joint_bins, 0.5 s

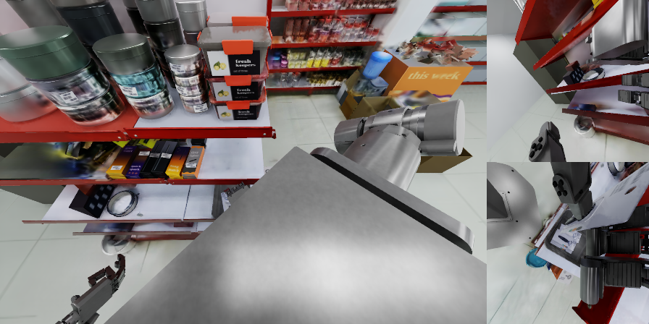R joints -132 105 -139 75 -143 -75 -68, 266 -193 313, 21 7 -98, -73 68 -10, 0, tips -61 -82 122, -60 -95 119, -32 -88 82, -6 -90 64. L joints -110 -68 -136 3 -48 -70 58, 491 431 182, 85 45 -28, 40 -89 -22, 129, tips -62 47 147, -94 191 126, -74 219 119, -11 105 32. Torso joints 230. Base. Head -45 55. Camera 43 -43 1012, 42 -40 -81, -70 -71 -2

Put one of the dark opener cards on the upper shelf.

125 77 88 203 111 116 56 0 128 128 128 128 128 128 128 128 128 128 128 128 128 128 128 128 128 128 128 255 128 128 128 128 128 128 128 128 128 128 128 128 128 128 128 128 128 128
